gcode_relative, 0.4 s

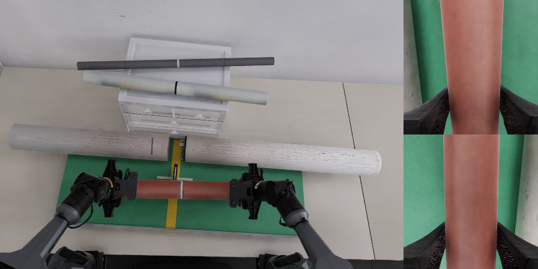R 224 -184 123, 22 25 -94, 97 1 23, 57. L 220 205 124, 23 -11 -97, -97 0 -23, 56. Camera -15 0 1124, 39 -5 -92, 2 -100 6

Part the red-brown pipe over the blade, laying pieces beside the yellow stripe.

T1 G91 G1 X27.3 Y15.4 Z13.4 A0.1 B0.9 C-1.8 S16.4
T2 G91 G1 X38.8 Y15.1 Z12.5 A0.2 B0.3 C-1.6 S15.6
